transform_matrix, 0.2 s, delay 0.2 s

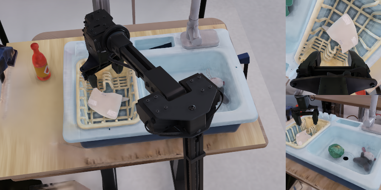R 341 117 82, 6 -3 -100, -44 89 -5, 55. Camera -196 120 722, 59 -9 -80, -16 -99 0
matrix: -0.894 -0.445 0.059 0.341 -0.447 0.894 -0.028 0.117 -0.040 -0.051 -0.998 0.082; gripper: 0.055

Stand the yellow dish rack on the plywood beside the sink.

matrix: -0.976 -0.218 0.013 0.354 -0.218 0.976 -0.026 0.113 -0.007 -0.028 -1.000 0.061; gripper: 0.056
